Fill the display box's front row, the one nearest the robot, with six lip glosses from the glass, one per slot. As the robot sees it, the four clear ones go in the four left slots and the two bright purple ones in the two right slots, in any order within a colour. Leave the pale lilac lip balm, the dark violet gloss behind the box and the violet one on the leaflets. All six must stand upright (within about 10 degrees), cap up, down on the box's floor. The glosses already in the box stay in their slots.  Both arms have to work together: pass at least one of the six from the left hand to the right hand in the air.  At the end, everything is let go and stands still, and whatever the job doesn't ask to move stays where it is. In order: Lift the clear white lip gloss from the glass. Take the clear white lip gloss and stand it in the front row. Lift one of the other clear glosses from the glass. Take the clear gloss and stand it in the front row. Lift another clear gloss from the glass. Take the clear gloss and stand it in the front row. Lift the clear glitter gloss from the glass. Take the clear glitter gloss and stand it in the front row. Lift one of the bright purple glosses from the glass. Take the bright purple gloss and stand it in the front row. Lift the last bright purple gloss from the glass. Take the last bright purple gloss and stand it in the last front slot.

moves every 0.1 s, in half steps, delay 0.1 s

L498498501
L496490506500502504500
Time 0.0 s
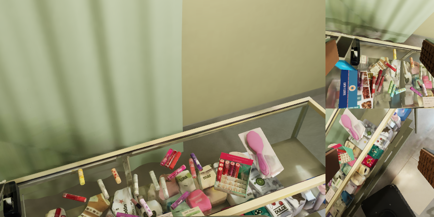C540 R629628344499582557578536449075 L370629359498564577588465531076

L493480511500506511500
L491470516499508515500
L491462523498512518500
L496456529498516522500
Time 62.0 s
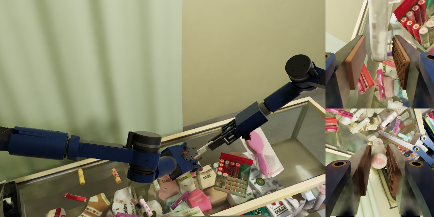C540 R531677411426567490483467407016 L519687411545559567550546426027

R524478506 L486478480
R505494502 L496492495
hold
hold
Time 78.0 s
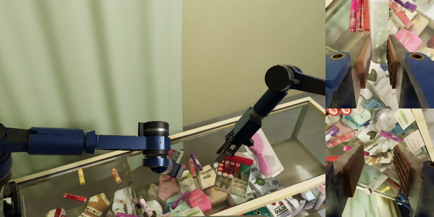C540 R537689410450586493475477406031 L502705412515579560587518454015

R489476504496502519500 L522472496524530506500
R487476505498502518500 L521472499524528506500
R486476503498500518500 L520474497522528507500
R486474503498500518500 L520474497522528507500
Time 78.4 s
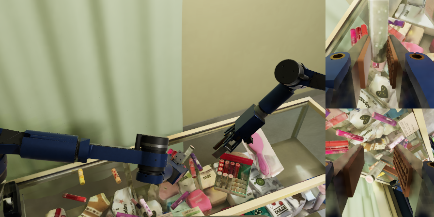C540 R534684410438578491478472406031 L507698412526568568574532440015

R488474502498502518500 L520474497524528506500
R488476502496502519500 L520474497524528508500
R491480504497500514500 L516478498519524506500
R493484503498500511500 L512482498514520503500
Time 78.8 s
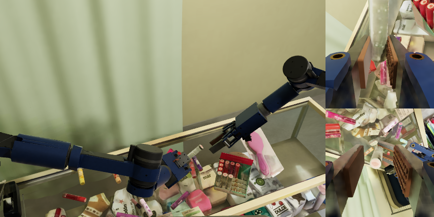C540 R531678411429569490482468407031 L512693411537558573558546433015

R496492501 L504490499508510503500
hold
hold
hold
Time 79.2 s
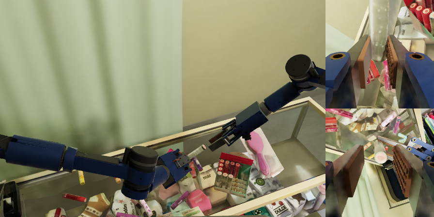C540 R531677411426566490483467407031 L513691411541555573553550432015

hold
L507496502
L514492503
L524486502
L530482501
L529484502
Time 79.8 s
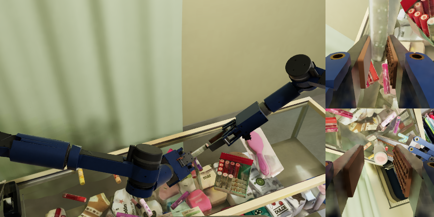C540 R531677411426566490483467407031 L516689411541555573553550432015

L522488502
L511494500
L504496499
hold
